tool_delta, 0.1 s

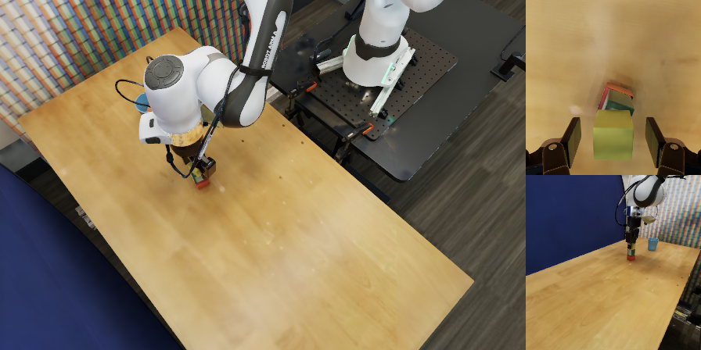R -167 803 429, 0 100 -1, -77 0 64, 61. Camera 892, 0 89 45, 100 0 0

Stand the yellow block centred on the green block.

R501502476499500500499
